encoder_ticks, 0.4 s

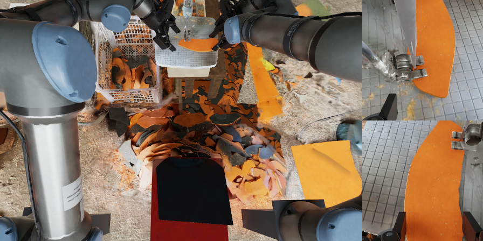R joints -72 -133 -88 -42 123 -77, 678 -160 13, -6 55 -83, 99 11 0, 57. L joints -98 -139 -74 -60 52 94, 685 -15 13, -13 -60 -79, -98 21 1, 84. Camera 74 -9 758, 35 -2 -94, -2 -100 1
1224,539,1047,1567,3450,1168,57,928,469,1203,1365,2643,3116,84

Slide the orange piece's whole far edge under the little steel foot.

1239,534,1056,1575,3449,1185,47,928,469,1203,1365,2643,3116,84
